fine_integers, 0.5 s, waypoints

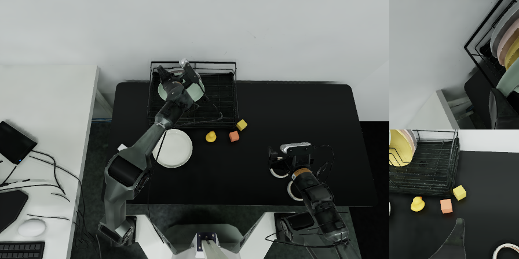R 240 -257 296, 76 12 -63, 9 -99 -8, 70. L 515 128 313, 71 27 -65, -48 -49 -73, 4. Camera 30 40 1094, 34 -1 -94, -3 -100 0
24005,-25703,29647,-27430,-811,-12891,6988,51516,12782,31322,-21513,10643,-7576,378

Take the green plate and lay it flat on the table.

33516,-14169,26624,-28140,-3259,-9473,3866,43816,9436,24634,-26682,11308,-5110,0
